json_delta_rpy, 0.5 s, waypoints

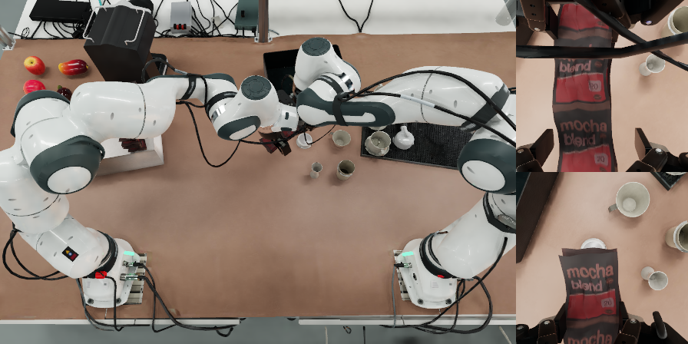R 417 -116 203, 0 -1 -100, -82 -58 1, 56. L 347 -30 196, 12 -18 -98, -82 -58 1, 88. Camera -191 18 1187, 40 1 -92, 0 -100 -1

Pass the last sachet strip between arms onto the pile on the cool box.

{"right": {"position": {"x": 0.0, "y": -1.7, "z": 0.5}, "rotation": {"roll": 0.0, "pitch": 0.0, "yaw": -0.1}, "grip": 0.19}, "left": {"position": {"x": -1.0, "y": 3.6, "z": 3.7}, "rotation": {"roll": 0.2, "pitch": -0.2, "yaw": 0.0}}}
